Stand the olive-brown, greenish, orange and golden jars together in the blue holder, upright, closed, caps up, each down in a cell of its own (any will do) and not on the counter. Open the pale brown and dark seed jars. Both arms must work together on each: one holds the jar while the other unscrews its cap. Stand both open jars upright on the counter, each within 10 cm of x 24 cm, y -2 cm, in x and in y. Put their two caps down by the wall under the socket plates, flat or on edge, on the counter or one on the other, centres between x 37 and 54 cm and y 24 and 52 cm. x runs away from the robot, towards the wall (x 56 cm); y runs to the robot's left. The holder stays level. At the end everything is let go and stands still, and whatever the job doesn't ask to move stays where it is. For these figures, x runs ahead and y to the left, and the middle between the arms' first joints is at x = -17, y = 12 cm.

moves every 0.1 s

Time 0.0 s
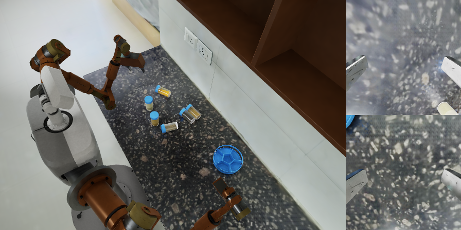C557 R566774313522597514553500415084e517773269 L446774512521597515594485469084e404775466

R495492507500495500482
R488486514500491500482
R479478527501486499500
R471474538501481498500
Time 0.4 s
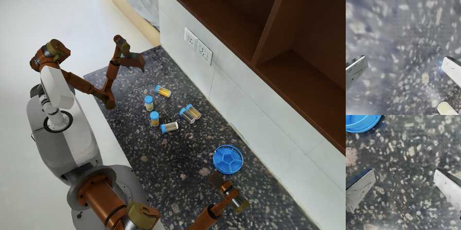C557 R562768319521596517563500423066e521771274 L446774512521597515594485469084e404775466

R466479548501481498500
R463486552501483499500e505493536
R459493553501484499500e497496534
R458498552501485499500
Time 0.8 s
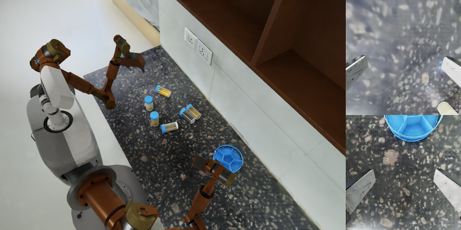C557 R545761343517595525583500445066e523768291 L446774512521597515594485469084e404775466

R455501551501486500500
R455501551501487500500
R455501550501487500500
R456501550501487500500e484497529
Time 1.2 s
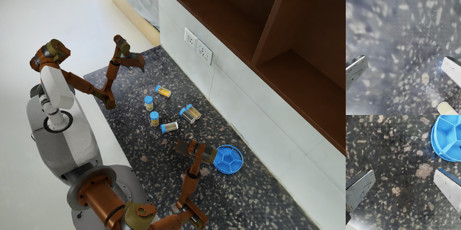C557 R527761364512595529593500462066e515767306 L446774512521597515594485469084e404775466

R456501550502487500500e485495528
R456501550502486499500
R456501551501486499500
R457501551501487500500
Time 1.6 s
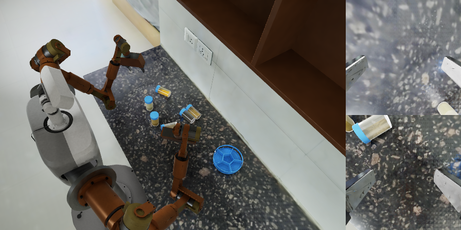C557 R512761383507594533598500479066e510765317 L446774512521597515594485469084e404775466

R457501551501487500500
R456501551501487500500
R456501551501486500500e489485528
R456502551501486500500e492483527
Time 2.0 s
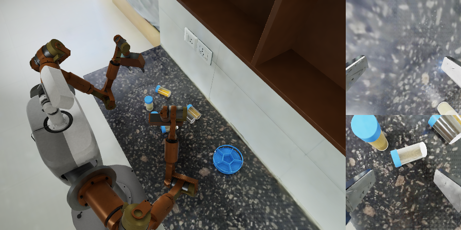C557 R493761408499593536600500501066e503759330 L446774512521597515594485469084e404775466

R460504547501487500500
R461506544501487500500
R470507532501491500500
R478507522501493500500
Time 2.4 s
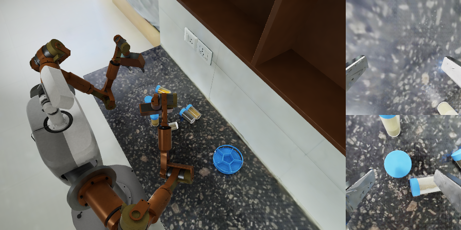C557 R480763424494593537599500516066e498754338 L446774512521597515594485469084e404775466

R488505510500496500500e501495505
R496502502e504497502
hold
R497501499
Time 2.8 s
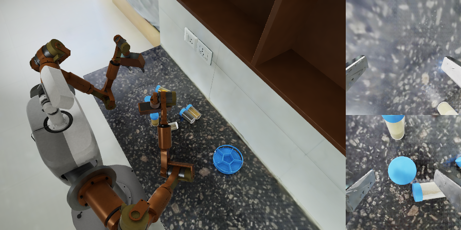C557 R478764427492592537598500519066e499754339 L446774512521597515594485469084e404775466

R497501499
R498502499
R498502499
R497502499
R497502499
R498502500
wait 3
R498509499
R498517499500501499500
R498524501
R498527504
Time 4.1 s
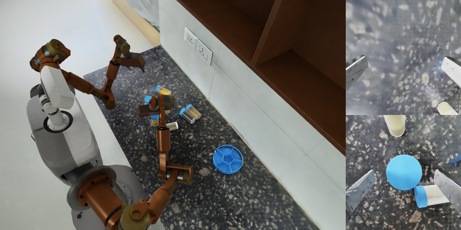C557 R477771427494592538598499518066e498756337 L446774512521597515594485469084e404775466

R498523505e504505493
R498518505e506502496
R500509503
R500503500
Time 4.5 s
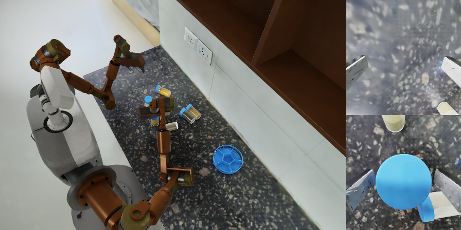C557 R477777429494593537598499518066e499758335 L446774512521597515594485469084e404775466

hold
hold
R499500500500500500460
R499500500500500500460
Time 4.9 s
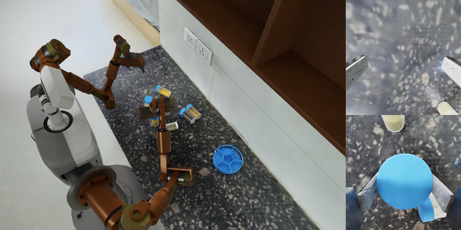C557 R477777429494593537598499518047e499758335 L446774512521597515594485469084e404775466

R500500500500500500460
R500500500500500500460
R500500500500500500460
R501489500
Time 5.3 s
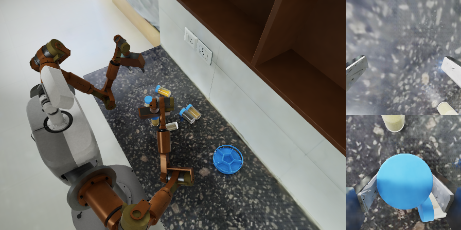C557 R477777429494593537598499518047e499758335 L446774512521597515594485469084e404775466

R501478499500499501490
R511465495
R521457491500498499490
R537466483501497497490
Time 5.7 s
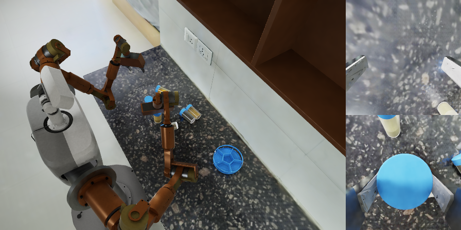C557 R483762425493593537598499521047e505752337 L446774512521597515594485469084e404775466

R548478476502497497490
R555490472502498497490
R556496472502497497490
R557499471501497496490
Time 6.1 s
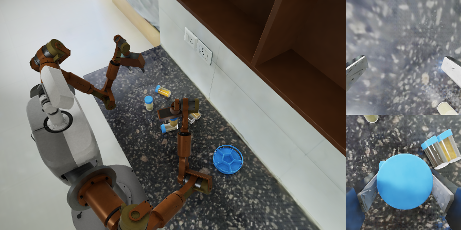C557 R503758416495592539597494525047e518752330 L446774512521597515594485469084e404775466

R557498471501498496490
R556498472501498497490e521505472
R556498471501497497490e517505473
R556499471501497497490
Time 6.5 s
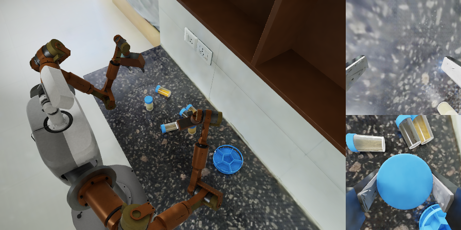C557 R526757404498591541595488530047e529753318 L446774512521597515594485469084e404775466

R557499471501498496490
R556498471501498496490
R556498471501497496490
R556498471501497496490e517496472
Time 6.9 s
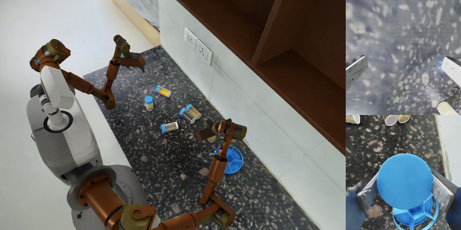C557 R553755390503590543592481535047e541751302 L446774512521597515594485469084e404775466

R556498470501498496490e515496474
R555501471500498497490
R555502472500498497490
R544509477
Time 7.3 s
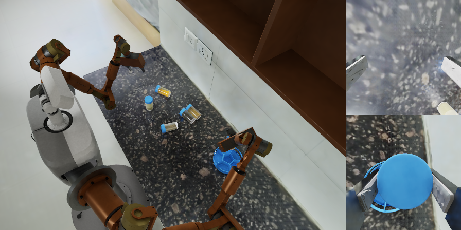C557 R575756378506590543590476537047e547749291 L446774512521597515594485469084e404775466

R533516482500500499490
R518517490
R507514496
R501507499e494506500
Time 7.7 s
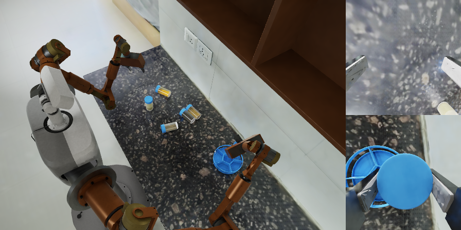C557 R582761375506590544590476537047e547750285 L446774512521597515594485469084e404775466

R500502499e496504502
hold
hold
hold
R502503498500499499490
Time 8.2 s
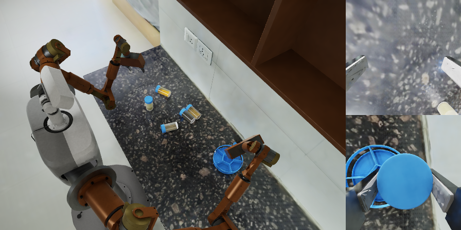C557 R582762375506590543590476538047e546751286 L446774512521597515594485469084e404775466

R504505496
R505507496
R504508497501500500490
R501508498
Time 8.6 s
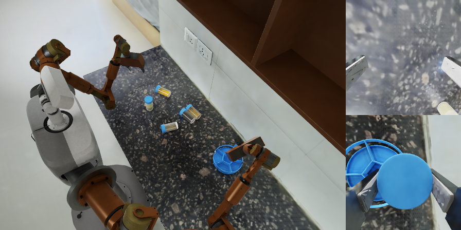C557 R584765373506590544589475538047e546752284 L446774512521597515594485469084e404775466

R498509499
R496508499
R495507498
R497506499500500502490
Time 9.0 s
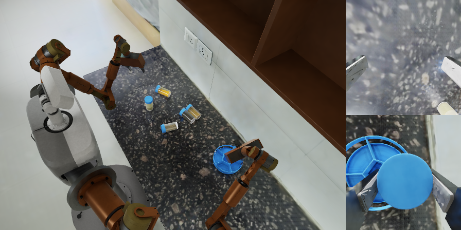C557 R582768373506590544589475538047e544754282 L446774512521597515594485469084e404775466

R498505500499500504490
R500503500498500505490
R502501501499500505490
R503501502499500505490
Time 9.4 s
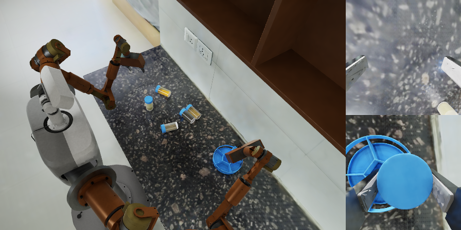C557 R583770373500591542591482538047e545753284 L446774512521597515594485469084e404775466

R503501502498500505490
R503500502498500505490
R504500502498500504490e502495513
R503501502497500504490e501494514
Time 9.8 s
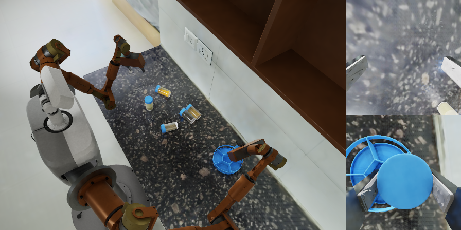C557 R584770373493592539592490539047e546750288 L446774512521597515594485469084e404775466

R503501502497500505490
R503502502497500505490
R502503502498500505490
R501505501498500504490
